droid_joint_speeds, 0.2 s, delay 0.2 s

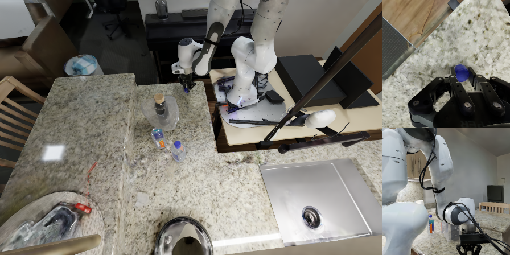R joints 32 -2 -47 -164 -3 164 -57, -86 -342 19, -1 0 -100, 69 72 0, 30. Camera 683 -424 823, -49 8 -87, 13 99 1

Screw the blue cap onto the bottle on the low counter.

[-0.40, -0.87, 0.23, 0.06, -0.90, -0.86, 0.63, 1.00]
